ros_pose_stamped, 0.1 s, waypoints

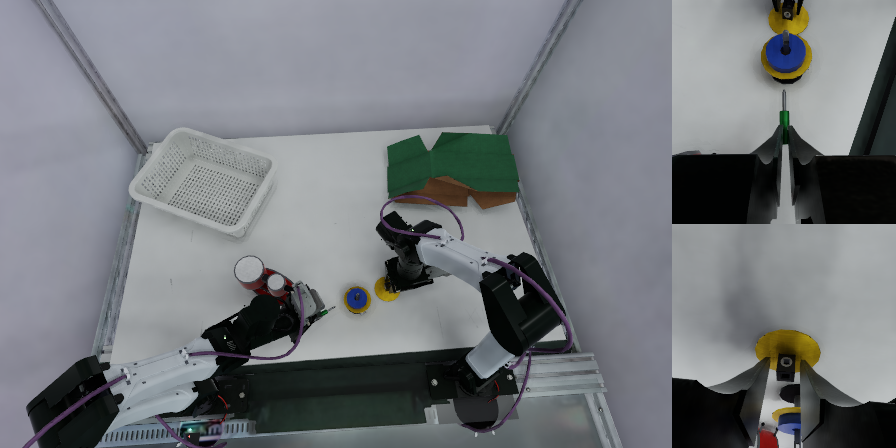R 237 -154 24, 1 -8 -100, -99 -16 0, 33. L 157 38 78, 39 -82 -42, -91 -43 0, 9. Camera -85 13 959, 48 -3 -88, -6 -100 0
right_pose: {position: {x: 0.2372, y: -0.1543, z: 0.0242}, orientation: {x: 0.762, y: -0.647, z: 0.031, w: 0.028}}
right_gripper: {position: 0.0332}
left_pose: {position: {x: 0.1572, y: 0.0377, z: 0.0785}, orientation: {x: 0.711, y: -0.451, z: 0.455, w: 0.290}}
left_gripper: {position: 0.0090}

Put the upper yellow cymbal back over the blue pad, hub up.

right_pose: {position: {x: 0.2386, y: -0.1529, z: 0.0420}, orientation: {x: 0.764, y: -0.643, z: 0.034, w: 0.030}}
right_gripper: {position: 0.0000}
left_pose: {position: {x: 0.1573, y: 0.0376, z: 0.0785}, orientation: {x: 0.712, y: -0.450, z: 0.455, w: 0.288}}
left_gripper: {position: 0.0000}
